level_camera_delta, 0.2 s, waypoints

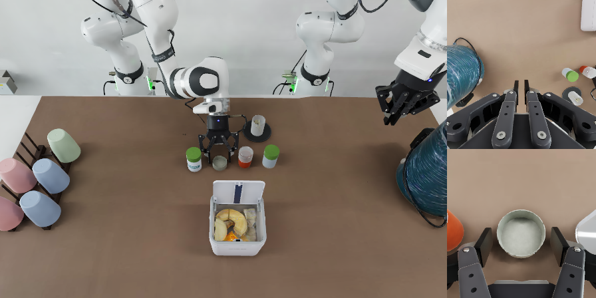R 7 874 589, 6 71 -70, -100 0 -8, 67. L 406 516 474, 1 100 -3, -99 1 13, 12. Camera 889, 2 81 59, 100 -2 0

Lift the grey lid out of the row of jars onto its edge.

R499498502500500500499 L500500500500500500501
